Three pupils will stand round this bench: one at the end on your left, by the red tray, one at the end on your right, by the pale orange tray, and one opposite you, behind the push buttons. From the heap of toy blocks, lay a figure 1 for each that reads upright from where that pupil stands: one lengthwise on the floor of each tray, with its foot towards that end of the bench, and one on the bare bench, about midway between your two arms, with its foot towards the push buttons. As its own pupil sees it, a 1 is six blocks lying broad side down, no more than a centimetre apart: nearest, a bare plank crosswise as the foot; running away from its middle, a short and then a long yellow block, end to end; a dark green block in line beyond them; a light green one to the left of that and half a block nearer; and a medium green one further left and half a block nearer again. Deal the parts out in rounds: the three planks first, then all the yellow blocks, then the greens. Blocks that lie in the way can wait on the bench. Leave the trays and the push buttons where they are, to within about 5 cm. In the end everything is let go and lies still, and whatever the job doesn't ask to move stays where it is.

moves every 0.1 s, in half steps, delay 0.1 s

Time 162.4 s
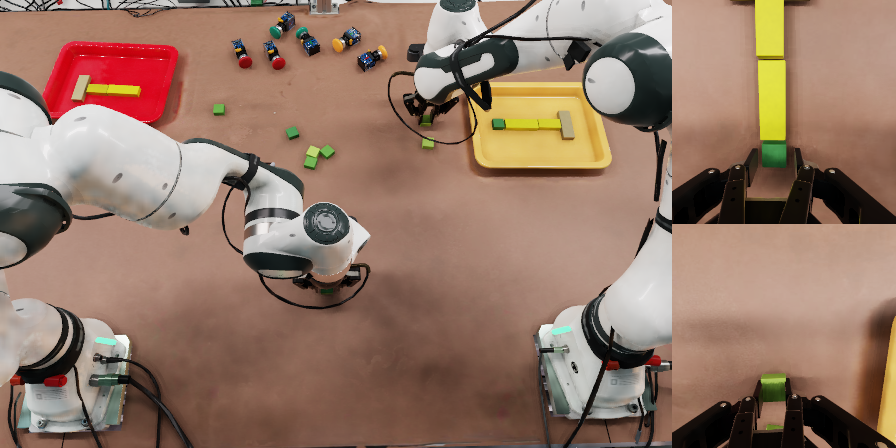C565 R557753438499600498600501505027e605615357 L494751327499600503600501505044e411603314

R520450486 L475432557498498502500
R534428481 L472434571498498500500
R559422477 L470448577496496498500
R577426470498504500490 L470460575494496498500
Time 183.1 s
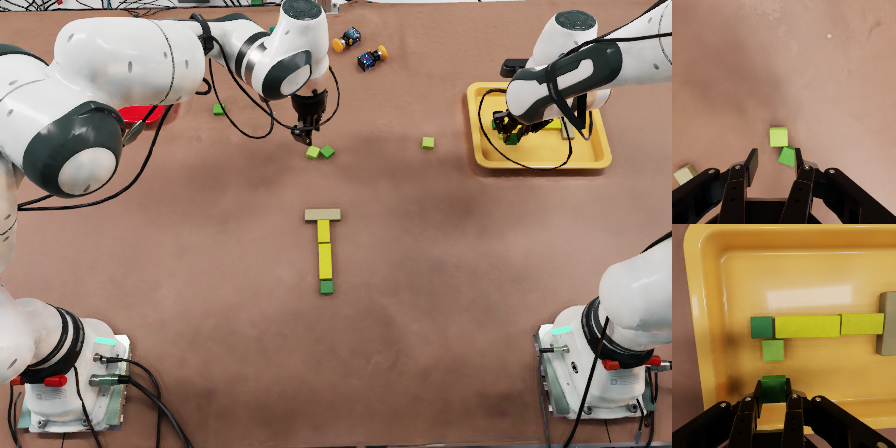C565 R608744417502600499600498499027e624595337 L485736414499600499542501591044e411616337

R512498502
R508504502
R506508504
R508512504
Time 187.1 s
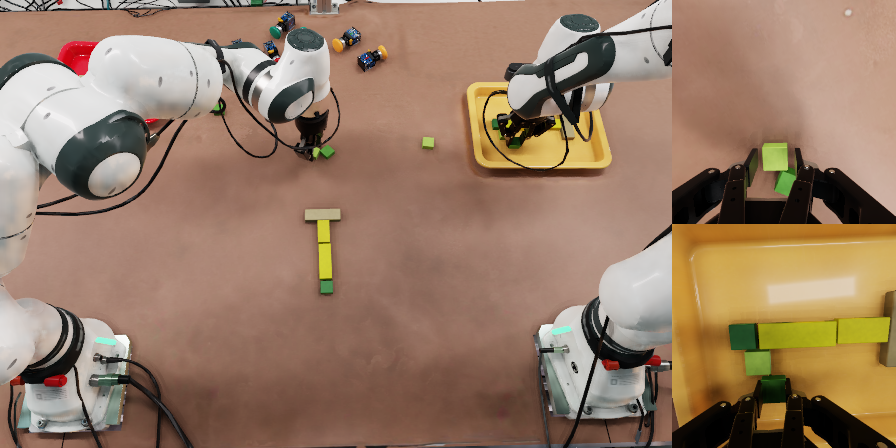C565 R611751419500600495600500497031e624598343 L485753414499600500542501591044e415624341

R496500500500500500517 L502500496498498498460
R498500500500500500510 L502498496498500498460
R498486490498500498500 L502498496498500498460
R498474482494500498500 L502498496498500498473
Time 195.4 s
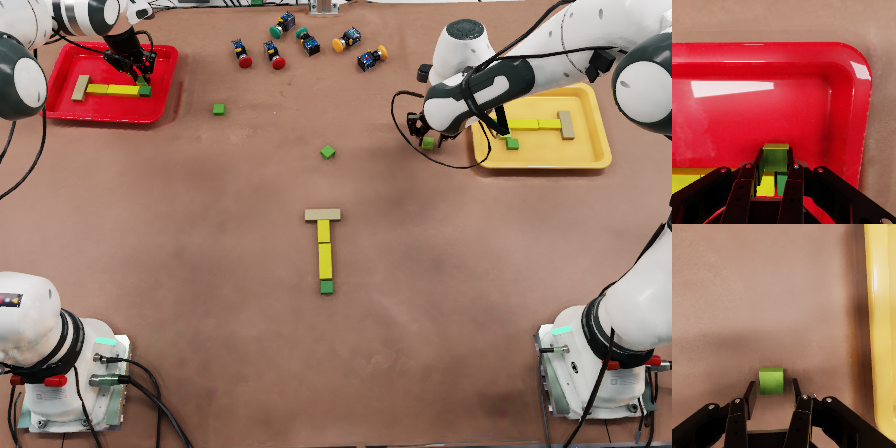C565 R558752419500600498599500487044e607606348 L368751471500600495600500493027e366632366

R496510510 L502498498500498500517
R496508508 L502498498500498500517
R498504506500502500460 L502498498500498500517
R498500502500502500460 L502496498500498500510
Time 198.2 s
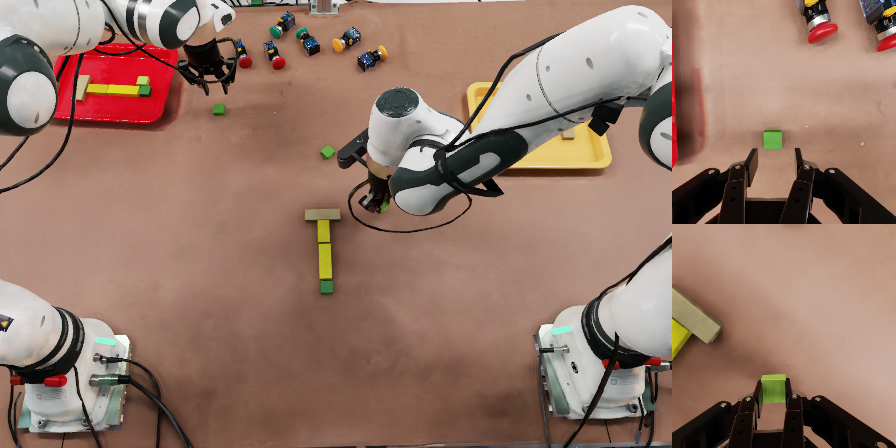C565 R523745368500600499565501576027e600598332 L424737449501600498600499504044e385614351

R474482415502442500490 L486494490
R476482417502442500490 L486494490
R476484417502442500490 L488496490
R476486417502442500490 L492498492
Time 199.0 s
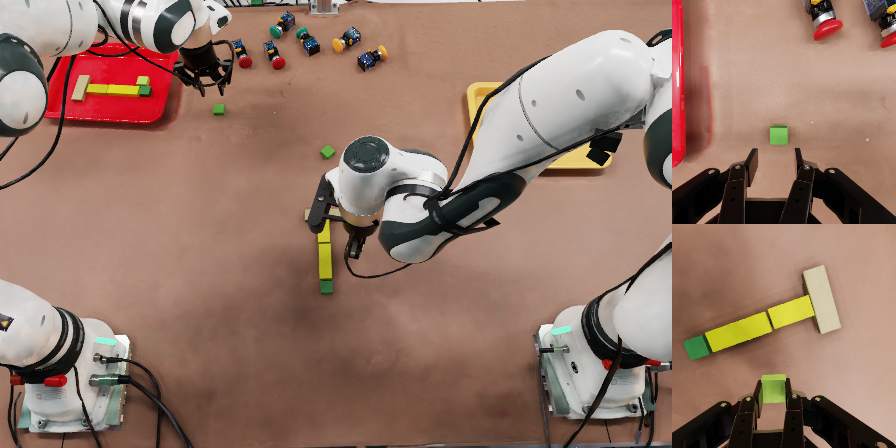C565 R510743345498600500520500598027e596598328 L422736447500600500600500504044e384612349

R483500444498462496490 L502502504
R483506454498470496490 L502502504
R485508462498478496490 L502502504
R485510464498480496490 L502502504
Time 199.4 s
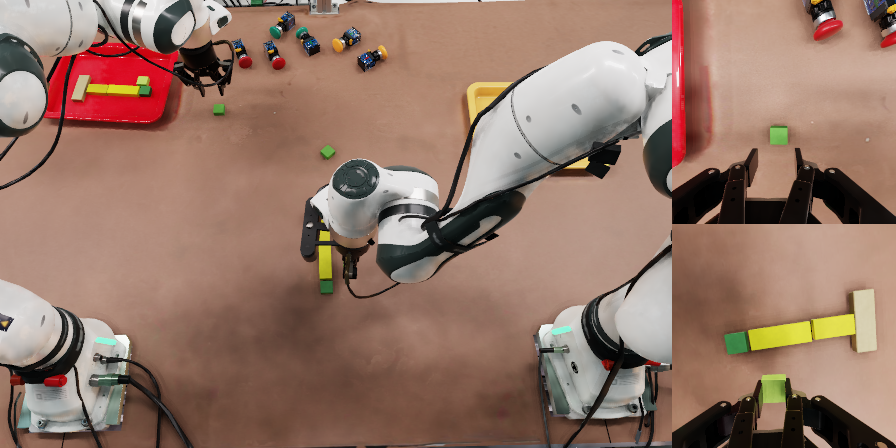C565 R506743337498600501505499600027e594598326 L422736447500600500600500504044e384612349

R487510466496484496490 L502502504
R489508472496486496490 L502502504
R492508478498488496490 L502502504
R496510482498490496490 L502502504
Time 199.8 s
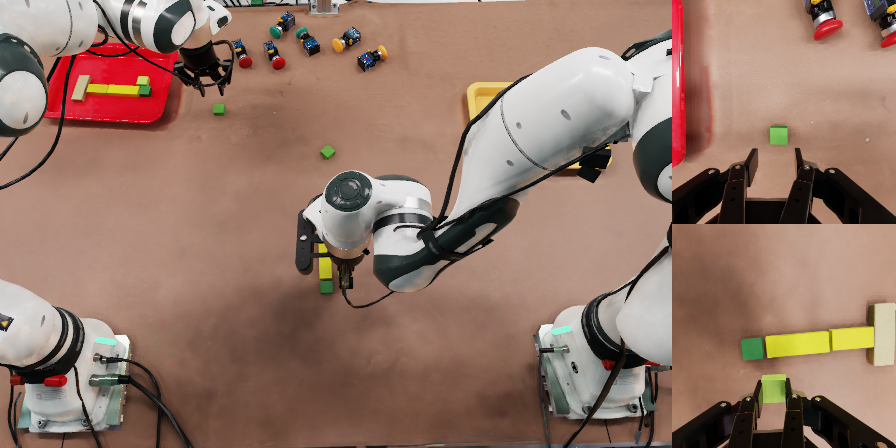C565 R503745332498600501500499600027e592600327 L422736447500600500600500504044e384612349

R498512484498492494490 L502502504
R498514484498494496490 L502502504
R498514486498496496490 L502502504
R500510490 L502502504
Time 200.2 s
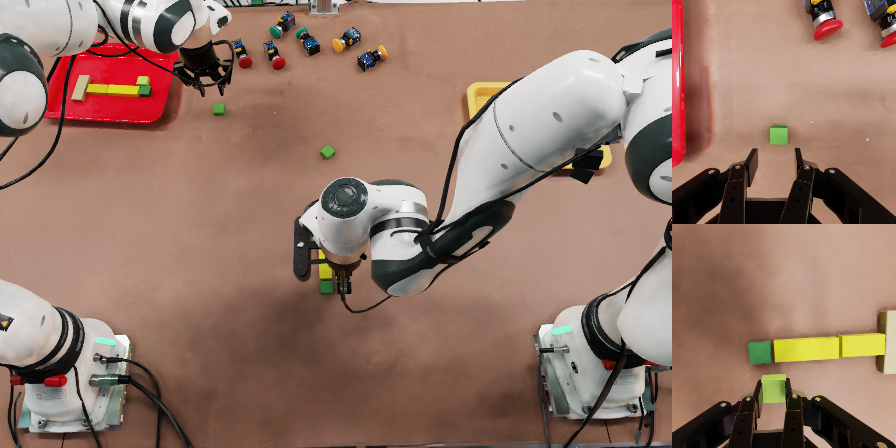C565 R503746330498600500497500600027e590601327 L422736447500600500600500504044e384612349

R500506494 L502502504
L502502504
L502504504
R504502500 L502502502
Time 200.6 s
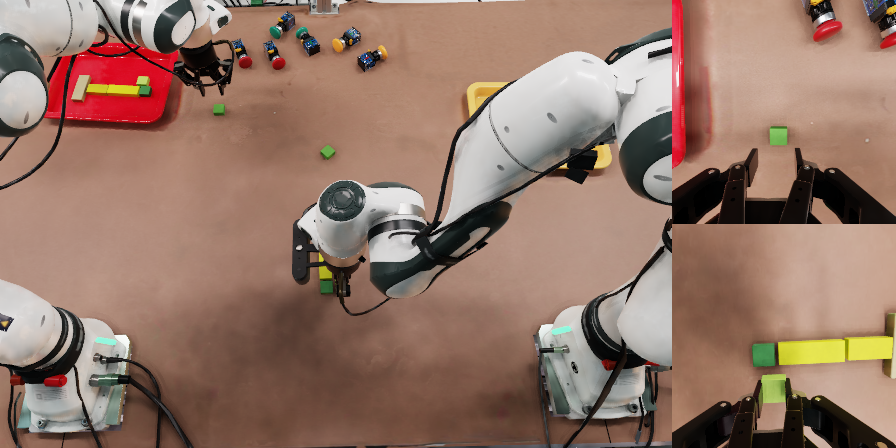C565 R502747330498600499497501600027e590601328 L422736448500600500600500504044e384612350

R506502500
R506502500
hold
hold
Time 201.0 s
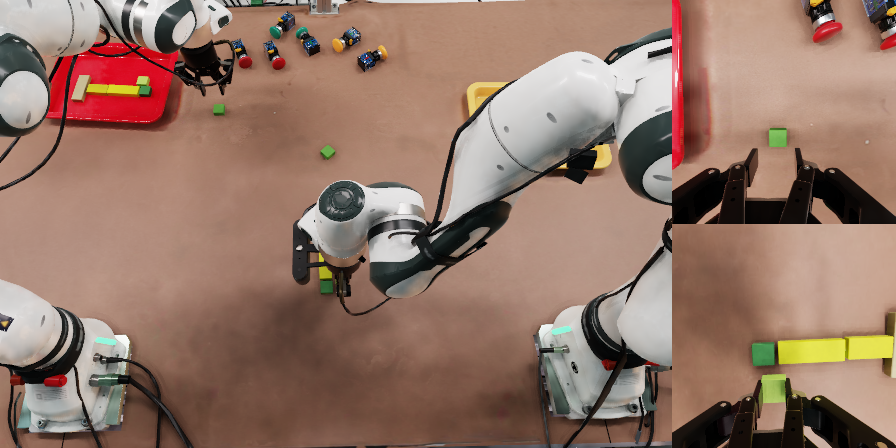C565 R503747330499600500497500600027e590602328 L422736448500600500600500504044e384612350

hold
hold
hold
R498502500500500496490 L500510502
R496506500502500494490 L502522504502500498500
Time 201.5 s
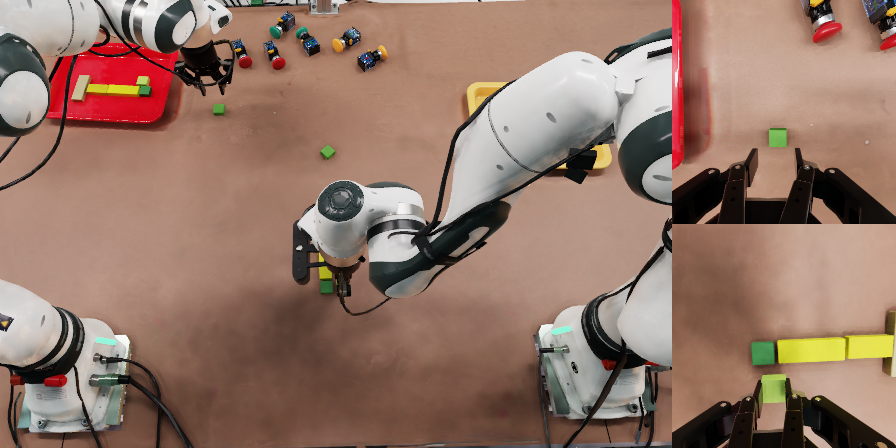C565 R503747330500600500497500600027e589602328 L422736448500600500600500504044e384613350

R494512500502500494490 L502548504
R492516500 L500572504502502496500
R492522500 L498578502
R494522502 L498576500
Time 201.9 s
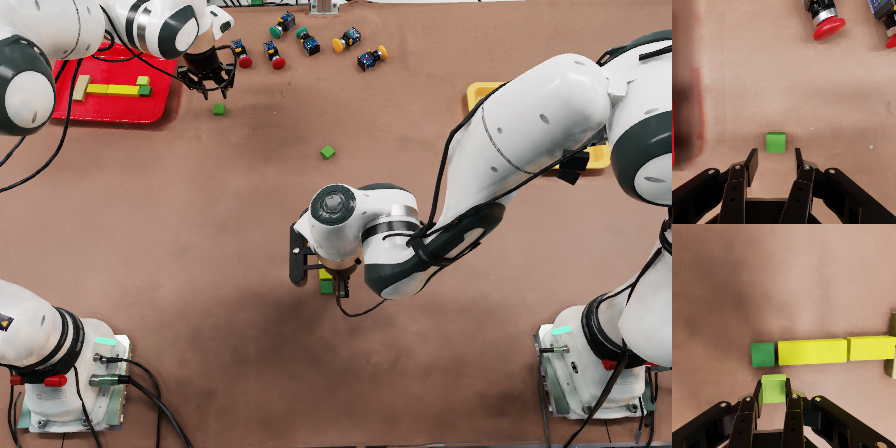C565 R502749330503600501496499600027e587603329 L423745448501600500600499504044e385616353

R494520502 L496556500
R494516502 L496538502
R494510500 L494522500500502500500
R494504500 L492516498
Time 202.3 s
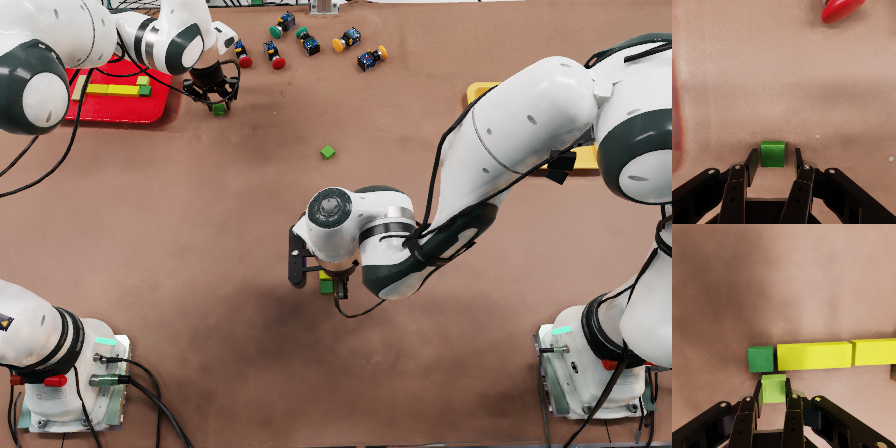C565 R502752330504600501497500600027e586605330 L423752447501600500600499504044e386619355

R496500500 L494508498
R496498500 L494506500
L494504502
L494502502
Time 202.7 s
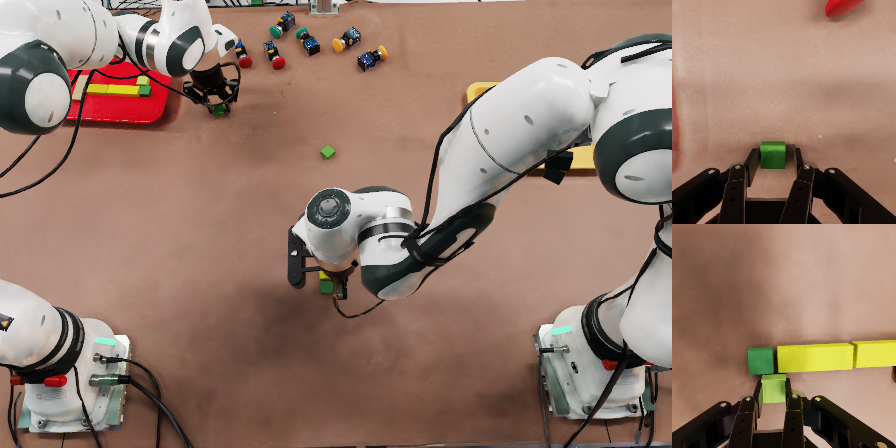C565 R502752330504600501497500600027e585605330 L423752447501600500600499504044e386620355

L494502502
L494502502
R498498500500500502517 L496502500
R500498500500500502517 L496502498
R500498500500500500517 L498502498498502500460
R502498500500500500510 L498500496498502500460
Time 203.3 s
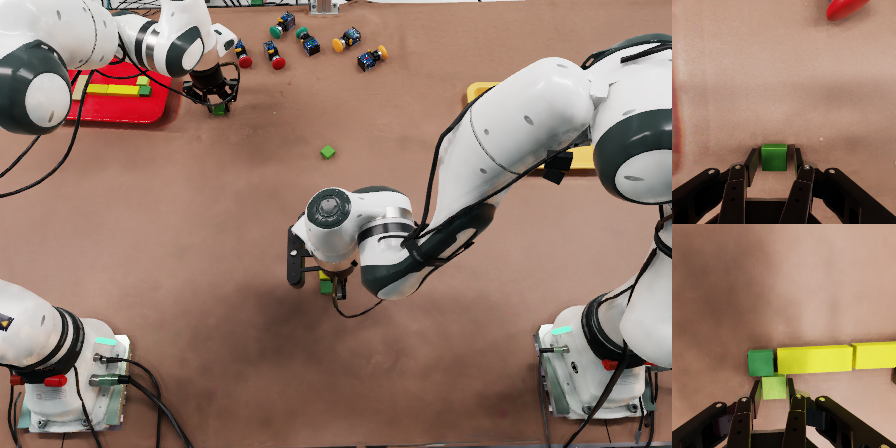C565 R501752330503600501497500600044e585605330 L422753448501600500600499504035e386620356

R512486498498500496500 L498500496498502500460
R520474498498500492500 L498498496498502500473
R518456516498502492500 L496484492496500500474
R515436536498504494500 L494472488494500502474
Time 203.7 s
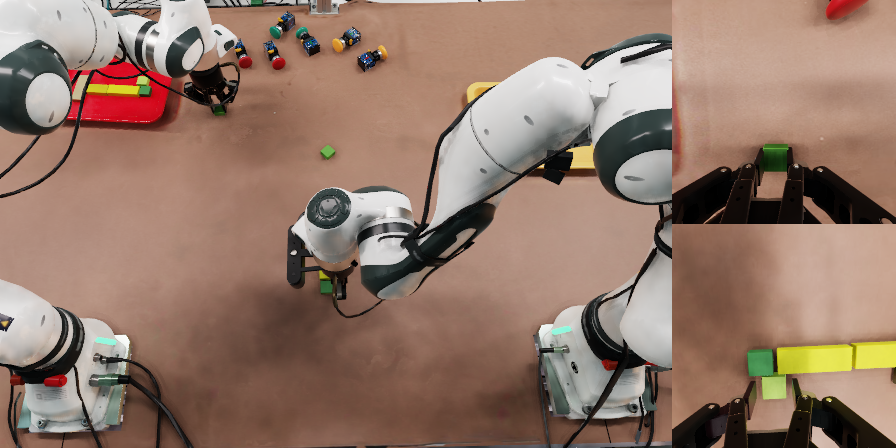C565 R502751330504600501497499600044e586605330 L422753448501600500600499503027e386619355

R505432560498510498500 L482448496
R498434578498514500500 L472426505
R503452556498510500500 L476430507
R501466558496514500500 L462438519500500498490
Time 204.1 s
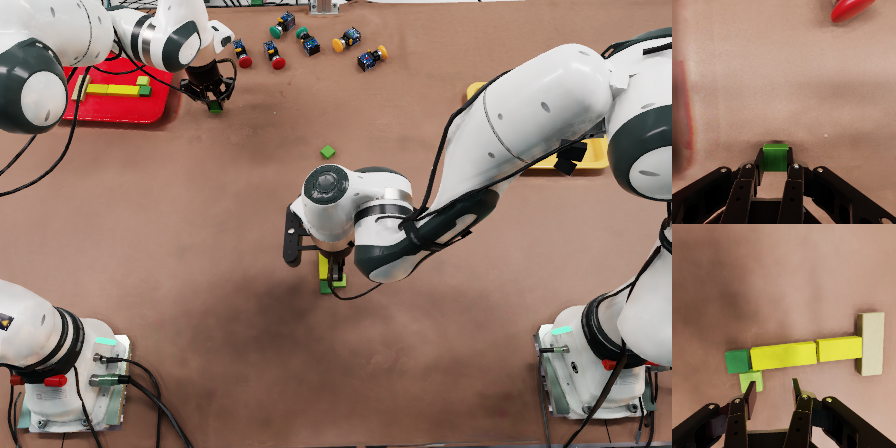C565 R500744341502600502505498600044e589603330 L419747449500600499600500503027e384618355

R499474560496518500500 L451450529500502498490
R498476572496524500500 L437462539502504498490
R498478582496528498500 L429470544
R500482584494532498500 L427476546500504498490
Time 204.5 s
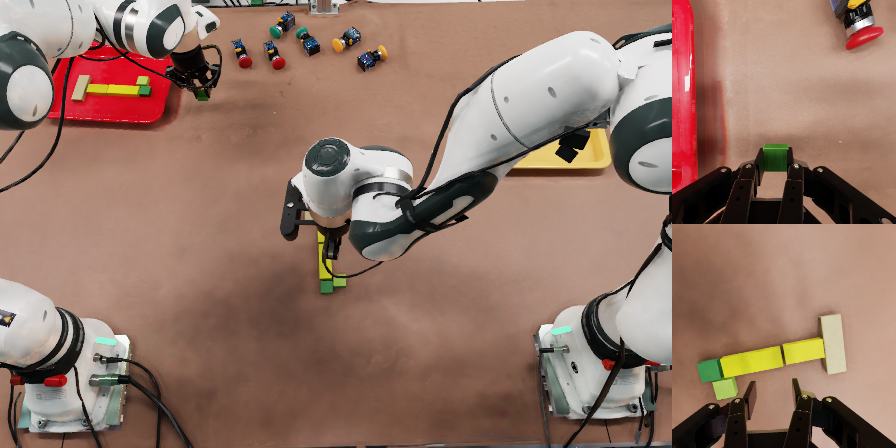C565 R499741354500600503516497599044e591603332 L408742455500600501600500501027e380616355

R498488582494532498500 L429482546
R494492580492532498500 L433488546498504498490
R490498578492532498500 L437494549
R488500578490534498500 L439500553498504498490
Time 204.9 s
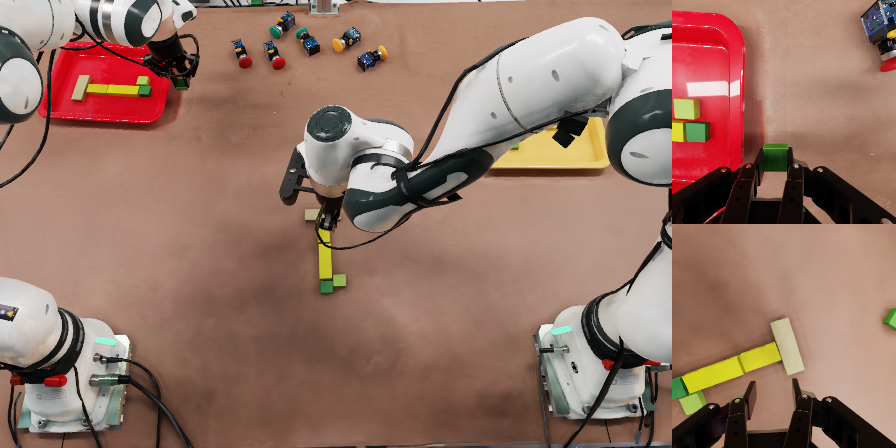C565 R498738366500600504529496596044e591604335 L397740460499600502600501499027e376617356

R486502580490534498500 L439502555
R486502580490534500500 L437502557500504498490
R484500580490534500500 L437500557
R486500580490532500500 L437500557500504496490
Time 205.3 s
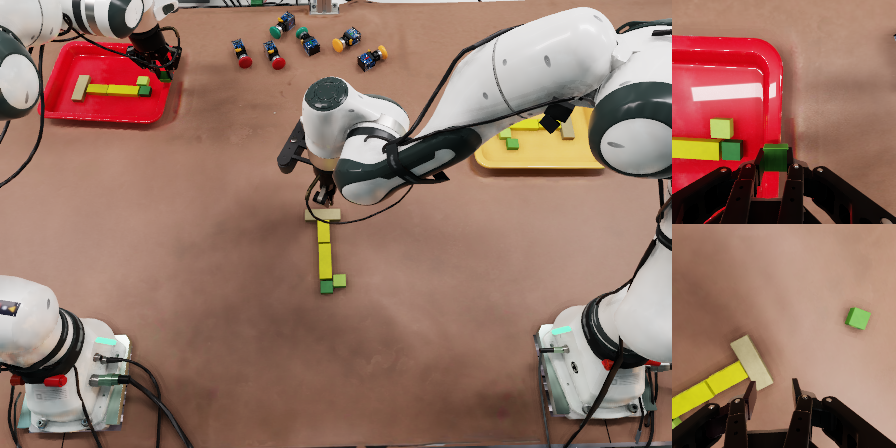C565 R497738380500600504545496589044e590607339 L385741467499600503600501496027e372621359

R486498580490532500500 L437500557
R484498580490532500500 L437502559498504496490
R484498580490534500500 L437504559
R484500580490534500500 L441512559498502496490
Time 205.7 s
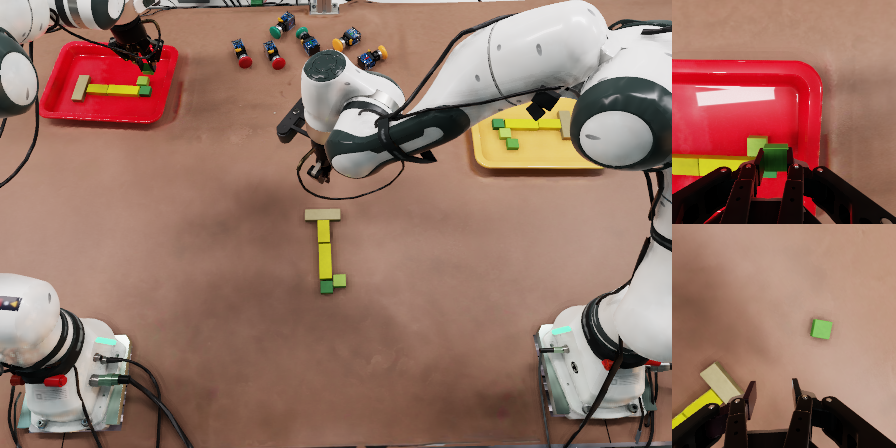C565 R496737395500600505560496580044e588612343 L371741475498600503600502494027e368626363

R484500576488532502500 L447516557
R485502554488524502500 L467516545
R485504544488518502500 L487520534
R487502536490514500500 L506520522
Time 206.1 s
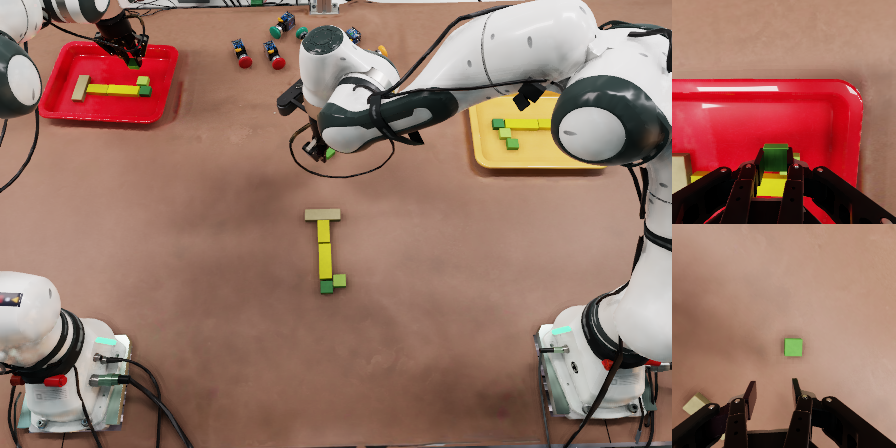C565 R495736405500600504568497573044e587616347 L363743479498600503600502493027e365631366

R489502532490512500500 L514518516
R491500528490510500500 L516514512
R492500522490508502500 L514510512
R492502516490506502500 L516504512
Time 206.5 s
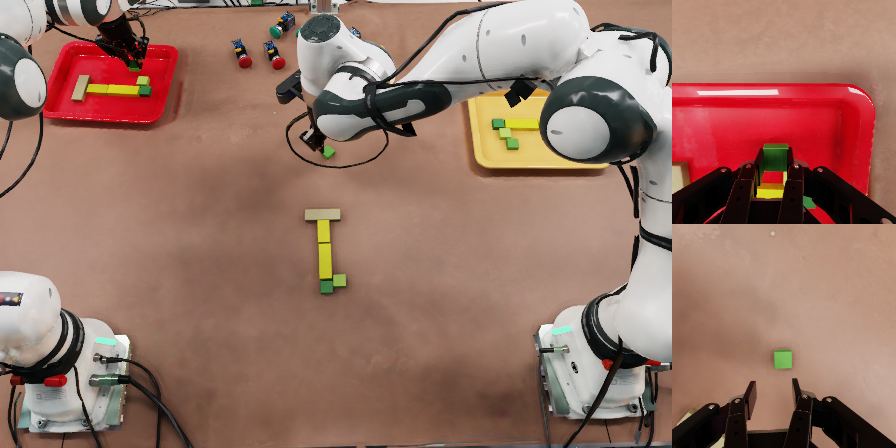C565 R494736411500600504571497570044e586619349 L363747480498600502600502493027e365634367

R494502512490504502500 L514500510
R496502510490504500500 L514498510
R496500512490504500500 L516496510
R496500512490502500500 L516496510
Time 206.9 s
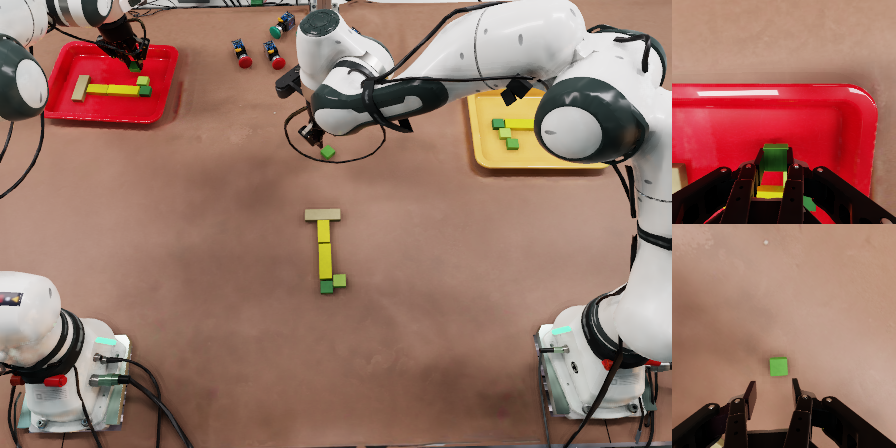C565 R493736414500600505572497569044e585621350 L363747480498600502600502493027e365635367

R496502508490502500500 L514496510
R496502502490502502500 L514498508
R498504496490500502500 L510500504
R498502494490500502500 L506502502
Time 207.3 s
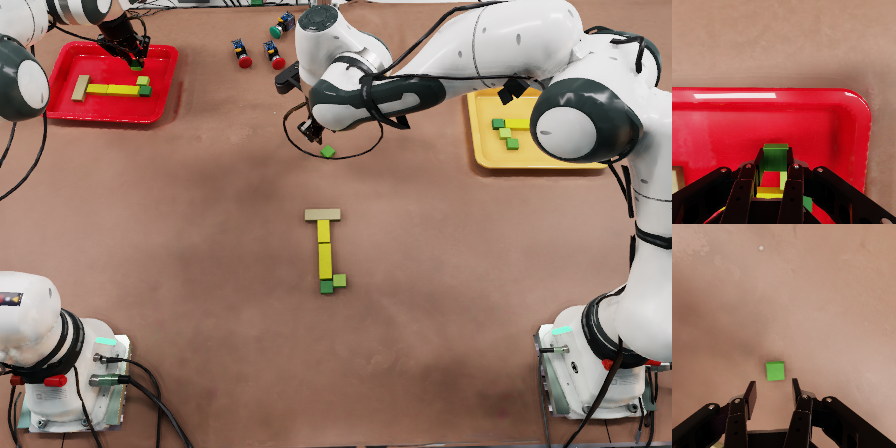C565 R493736415500600504573497569044e585622350 L364746481500600502600500494027e365636368

R498502494490500502500
R498502494490500502500
R500502494490498500500
R500502496492498500500 L496498498
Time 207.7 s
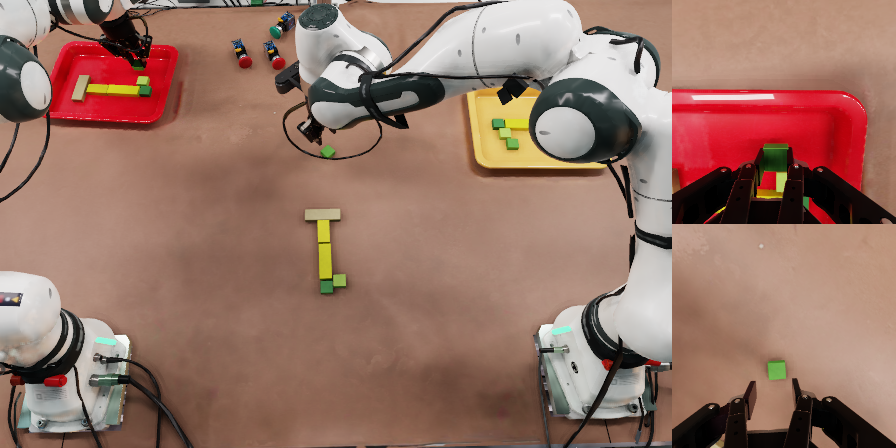C565 R493736414500600502573499568044e584623351 L365747482500600502600500494027e365636368

hold
hold
R498498496
R498498496
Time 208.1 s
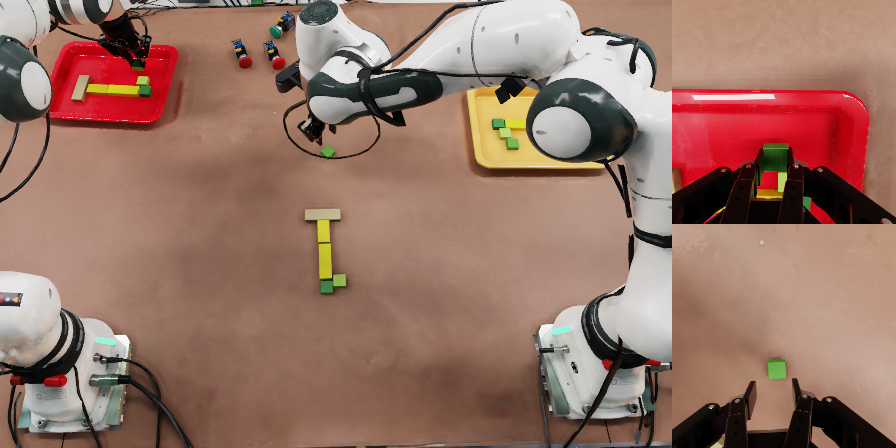C565 R493736414500600500573500569044e584624351 L365747482500600502600500494027e365636368

hold
hold
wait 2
R500510504502500502500 L500502498496502500490
R500522506504498502500 L502504498490502500490
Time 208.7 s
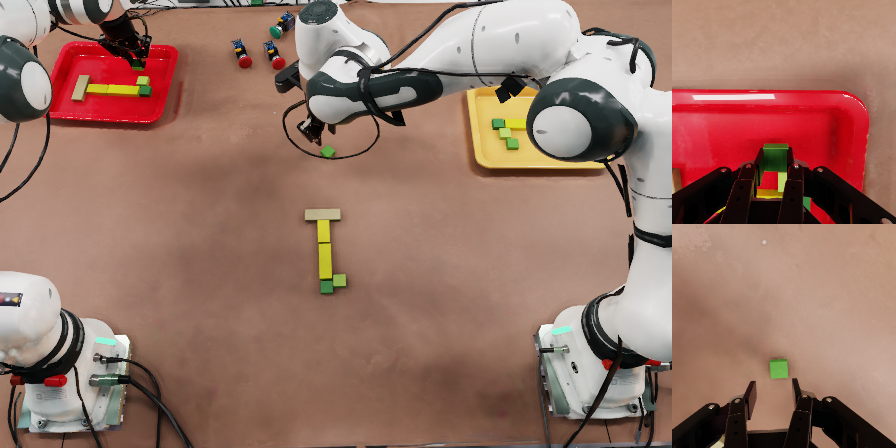C565 R493736414500600499573500569044e584624352 L365747481500600501600500493027e365637368

R502548506504496504500 L502510498490500502490
R504572506504496504500 L502518504492500502490
R504580506506496504500 L500526504
R506576508506496502500 L498532500496500500490
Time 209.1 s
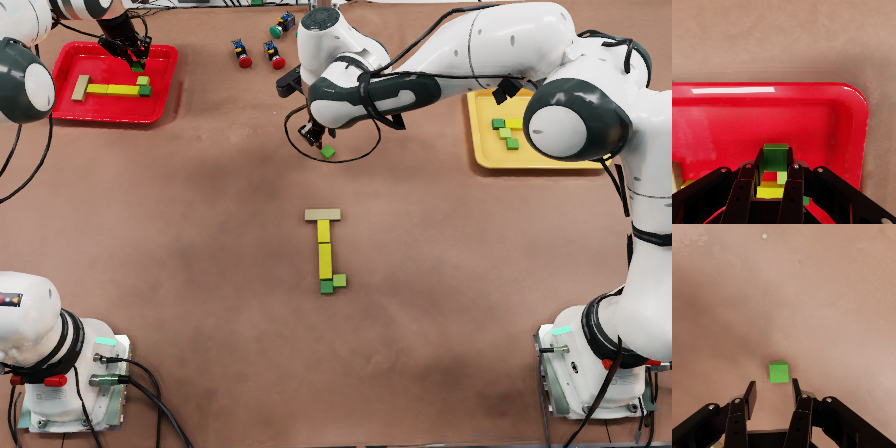C565 R493743414499600498572502569044e584626353 L365747480500600496600500493027e365638369

R504558510508498500500 L498528500
R504542510508498500500 L496522500
R506526510508498498500 L498514504
R508520510508498496500 L498508506
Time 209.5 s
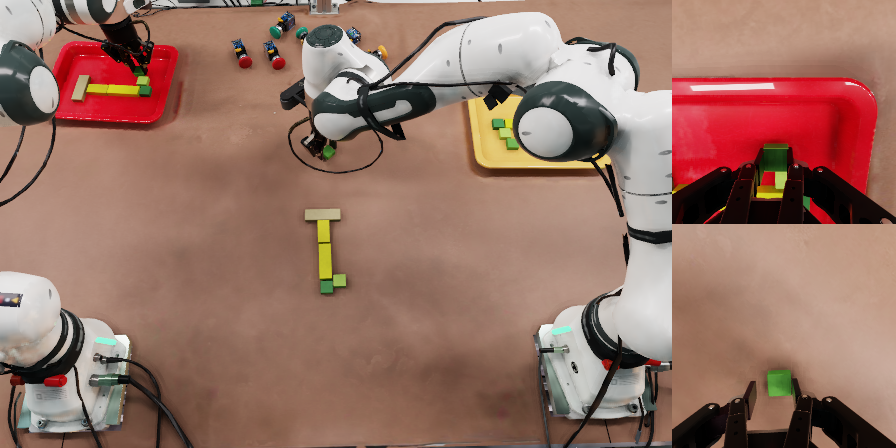C565 R493751413498600497572504569044e583630355 L365750478500600495600500493027e365640369

R508512510508498496500 L498506506
R506510512508498496500 L498506506
R506506512510496498500 L498506506
R506506514510496498500 L498506506
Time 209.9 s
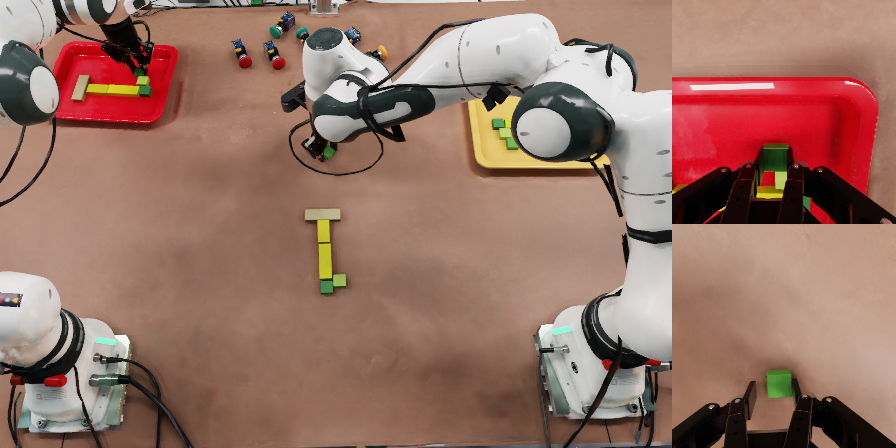C565 R494752412499600496572504569044e583631355 L365751478500600495600500493027e365640370

R506506514510498498500 L498506506
R506506514510498498500 L498504506
R504506510508498498500 L498502504500500500517
R502504504 L498500502500500500517
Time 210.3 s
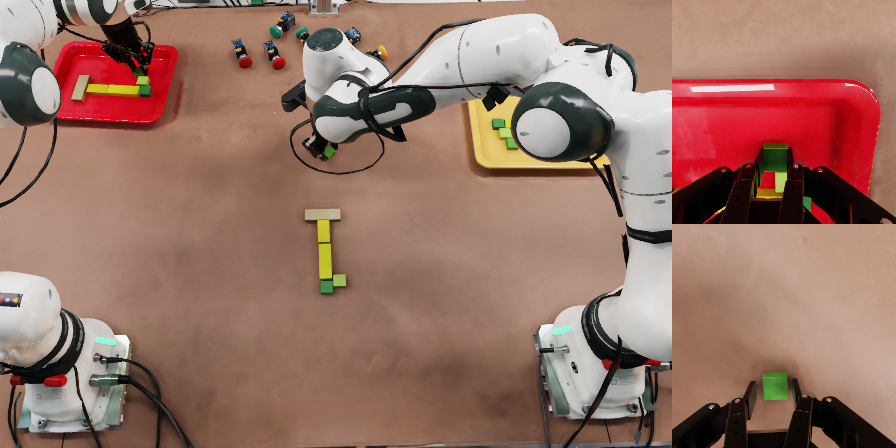C565 R494753414499600499571501571044e583631355 L365751479500600495600500493031e365641370

R500502498502500498460 L498498500500500500517
R500500498502502500460 L500498498500500500510
R500498500500502500460 L500484496
R502496500500504500473 L500472494
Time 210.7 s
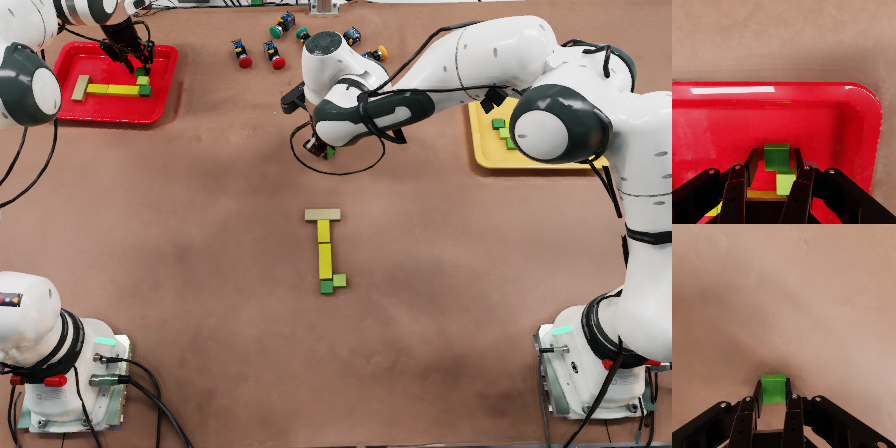C565 R494753414499600500570500571027e582631355 L365751480500600496600500493044e365641370

R508484496498502498473 L500448482
R512472492498502496473 L501424468
R515454474 L501412448498500500524
R519436454498498496490 L502408430498500500524
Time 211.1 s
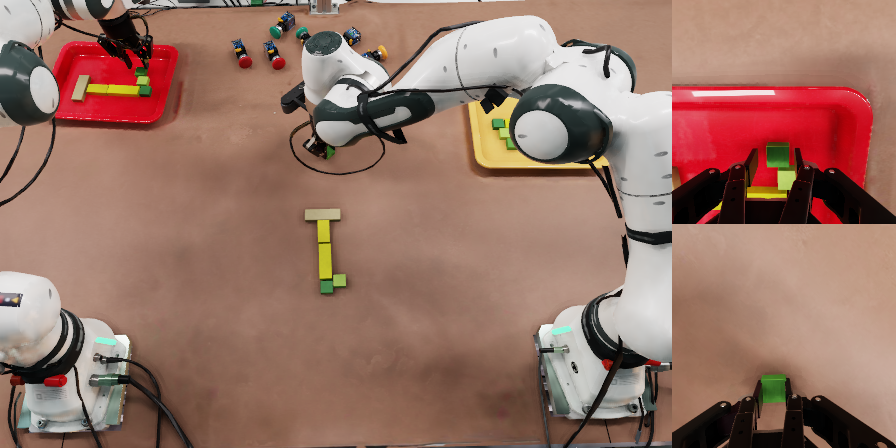C565 R494752414499600501571500571027e583628354 L365743480500600497600500493051e365636368

R524436429498492496490 L500416412500500500540
R526440411498486498490 L500424400500500500531
R528454399498480498490 L500432394502500500520
R528466399500474500490 L500438390502500500508
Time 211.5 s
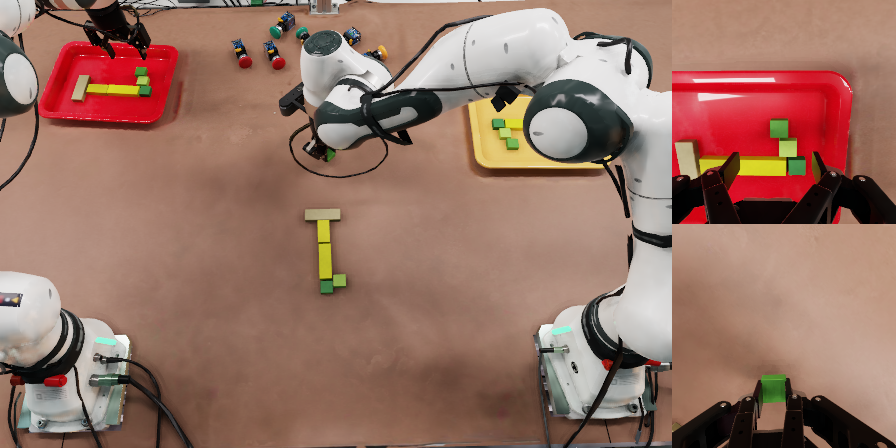C565 R495745404500600500567500575027e585622350 L365733472500600498600500493088e365624361

R530478401500470500490 L503440388
R532482401500466500490 L503442388502500498500
R534484403498464500490 L503442388
R534482403498462500490 L502442390504500498500
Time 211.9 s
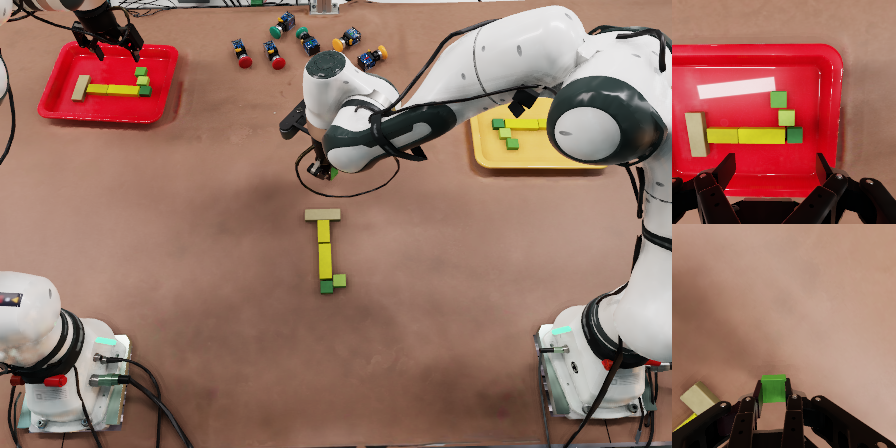C565 R497745391500600501557500582027e587615346 L364726463500600498600500493088e365613353

R534480405500462500490 L504450400
R534478407500464500490 L506458412
R534478407500464500490 L506474432
R534478409500464500490 L505486448
